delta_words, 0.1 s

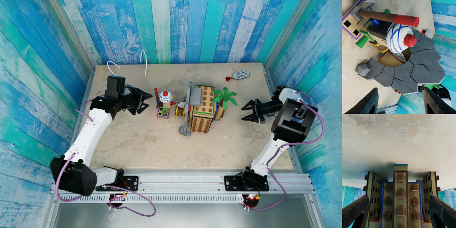R 360 862 484, -71 69 12, -16 1 -99, 57. L -119 701 469, 63 62 46, 40 -77 50, 47. Camera 943, -2 87 49, 100 2 0

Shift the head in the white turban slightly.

R right 0 open 1 L left 2 up 9 away 13 tipaway 15 tipleft 11 open 1
